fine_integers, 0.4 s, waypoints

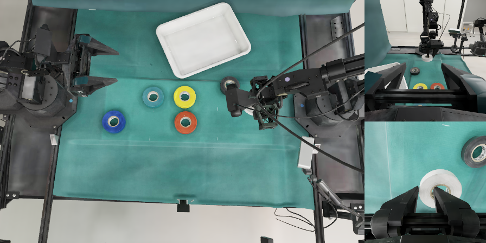R -37 -218 86, 0 1 -100, 99 15 0, 25. L 2 188 288, 1 -100 -1, -100 -1 0, 65. Camera -299 13 935, 25 0 -97, 3 -100 1
-3682,-21809,8612,-20435,-23800,-134,2522,160,18759,28834,12222,-12089,12131,6520

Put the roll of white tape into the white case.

9313,-13175,9429,-20289,-23815,-169,0,160,18758,28834,12219,-12090,12135,6520
